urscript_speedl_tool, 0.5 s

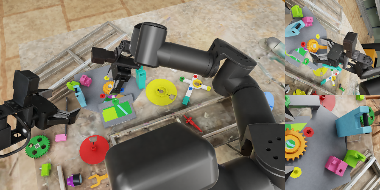R -125 699 468, -47 88 -10, -19 1 98, 77. L -222 549 312, 46 57 68, 83 0 -56, 107. Camera 877, 0 86 52, 100 0 0

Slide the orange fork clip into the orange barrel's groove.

speedl(in_tool([0.015, -0.082, -0.064, -0.01, -0.02, 0.00]), a=5) # right
rq_move(82) # right
speedl(in_tool([0.000, 0.000, 0.000, 0.00, 0.00, 0.00]), a=5) # left
rq_move(0) # left
